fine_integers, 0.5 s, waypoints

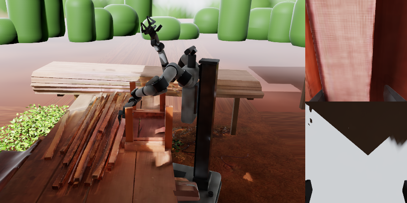R 435 -105 730, 37 40 84, -16 -86 48, 89. L 422 324 42, 20 8 -98, -92 -34 -22, 52. Base. Camera -415 1864 853, 35 -87 -34, -93 -37 0
43466,-10469,73030,4821,6715,27713,8945,42229,32395,4249,-24218,16875,-1823,5229,0,0,0

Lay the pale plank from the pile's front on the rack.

43466,-10469,73027,4817,6724,27710,8941,42272,32148,4225,-24264,16898,-1861,5180,0,0,0
